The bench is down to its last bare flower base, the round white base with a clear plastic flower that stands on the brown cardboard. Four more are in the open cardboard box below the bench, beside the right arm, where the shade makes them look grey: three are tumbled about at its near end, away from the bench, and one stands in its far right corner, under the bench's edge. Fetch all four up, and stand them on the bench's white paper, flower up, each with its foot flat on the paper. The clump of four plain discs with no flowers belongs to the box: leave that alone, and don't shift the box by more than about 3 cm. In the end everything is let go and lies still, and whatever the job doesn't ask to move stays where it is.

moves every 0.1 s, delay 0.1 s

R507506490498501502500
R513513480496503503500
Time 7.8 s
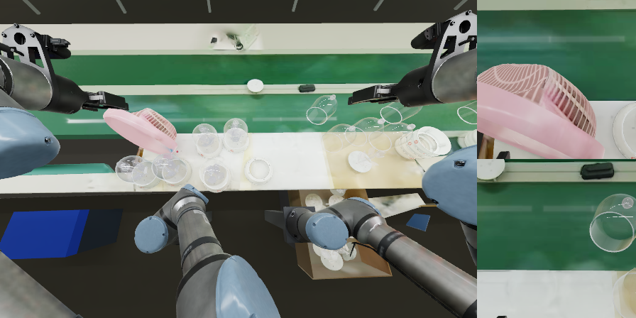C572 R596584324498587549600500505087 L412589319498589546600501504088

R526525461493506506500
R536535445490510509500
R545543432488515512500
R550549423487519514500
R552552418486523515500
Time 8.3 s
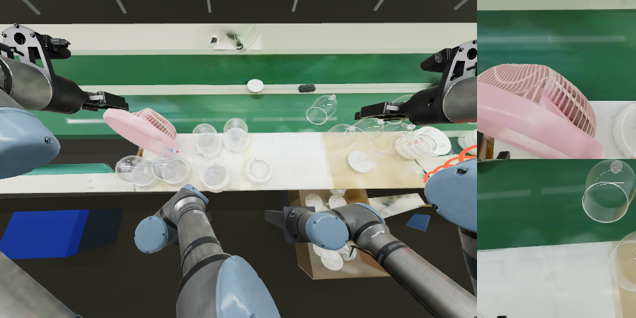C572 R606593311495591541600508495087 L412589319498589546600501504088

R553553415486527516500
R551552416486530516500
R550551416487532516500
R547550418488534516500
R546549420488535516500
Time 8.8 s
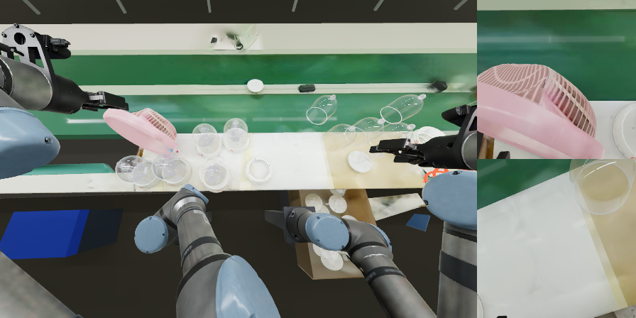C572 R621608289491595530593519468087 L412589319498589546600501504088

R544548420489536516500
R544548421489537516500
R543549419490538516500
R543550417490538515500
R544552414491537513500
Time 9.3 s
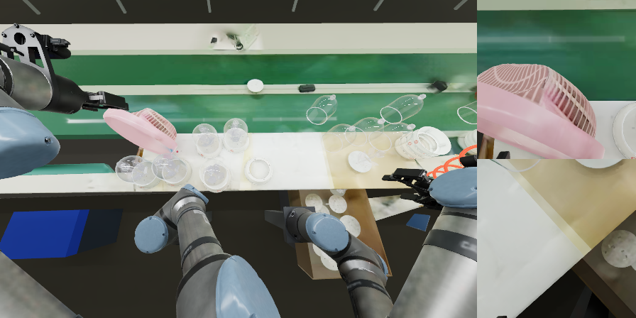C572 R638623263485596522567526431087 L412589319498589546600501504088

R544553411491536512500
R544553408493534508500
R544554406494533505500
R542553404495531501500
R541553403496529499500
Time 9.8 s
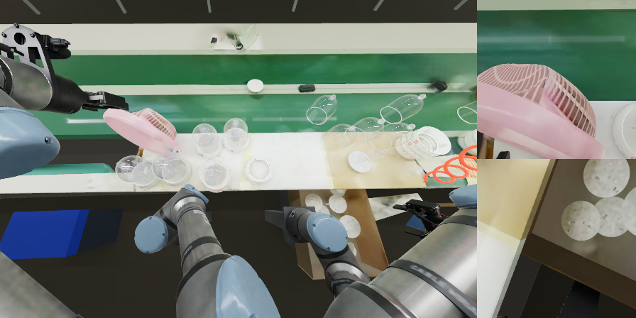C572 R652639237484597520535524410087 L412589319498589546600501504088

R540552403496527496500
R539552403497525495500
R535547410497522494500
R531543417497519493500
R525535433498514494500
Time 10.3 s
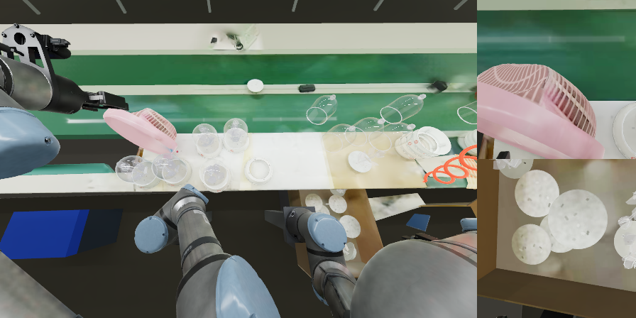C572 R664653212493598520513521403087 L412589319498589546600501504088

R519528446498511495500
R513518464499507497500
R507511477499504498500
R504506488
R502503494
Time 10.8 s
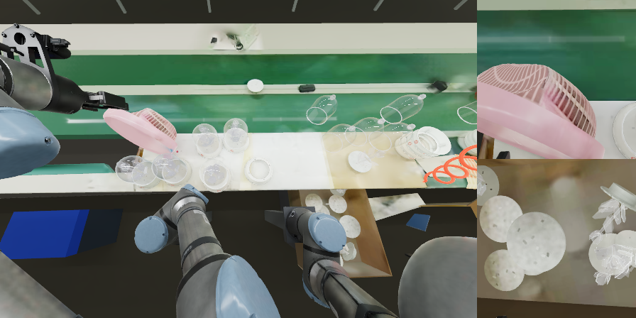C572 R670661197499598519503519402087 L412589319498589546600501504088

R502501497
R501500498
hold
hold
hold
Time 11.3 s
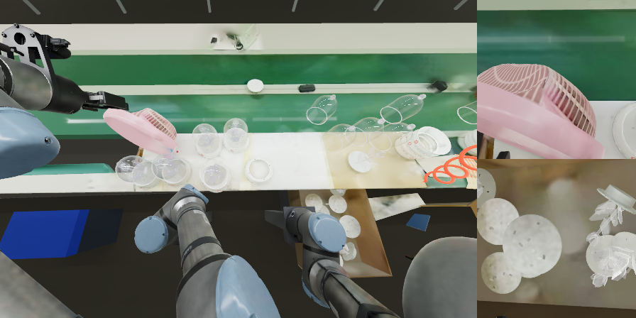C572 R670661196500598518503518402087 L412589319498589546600501504088

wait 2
R505511498498495500500
R509523496496489500500
R518546492492479500500
R525566490488470501500
R531582487485462502491
R535593485483456503491
R537599484482453504476
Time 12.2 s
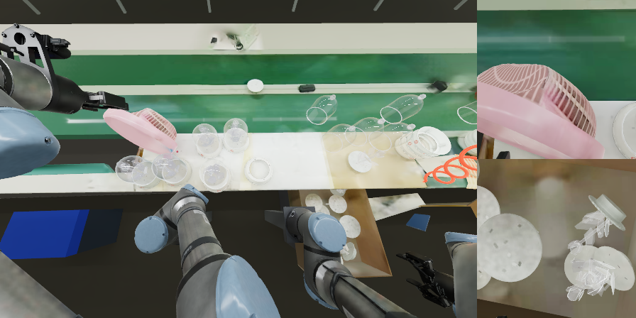C572 R677678193496600507530508405087 L412589319498589546600501504088

R538602484481452505476
R539604484481452506467
R539605485481453506470
R537605489481458507465
R536604494481462506470
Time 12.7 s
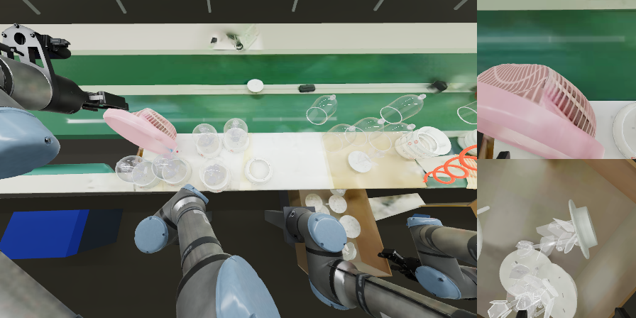C572 R690708188494599484571493430054 L412589319498589546600501504088

R527595502484473505474
R519587510487483503479
R510569515491492501489
R504554517494499499494
R501536514496501499500
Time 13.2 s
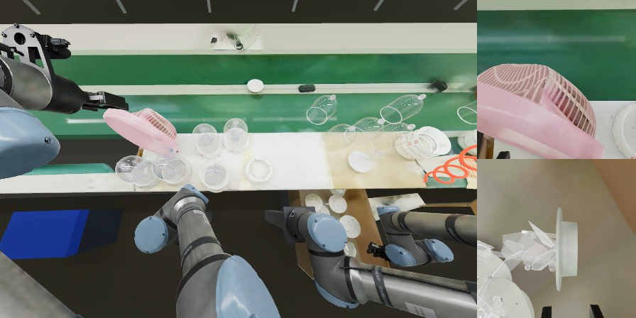C572 R697734190496595469585487449027 L412589319498589546600501504088

R499522509498502499500
R499512506
R499506503
R499503502
R500502501
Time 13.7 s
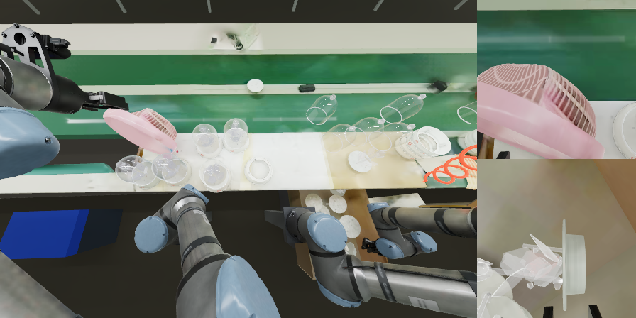C572 R696739192496595468584486447027 L412589319498589546600501504088

hold
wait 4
R499512495
R499526489499499500500
R496544484
R494558481
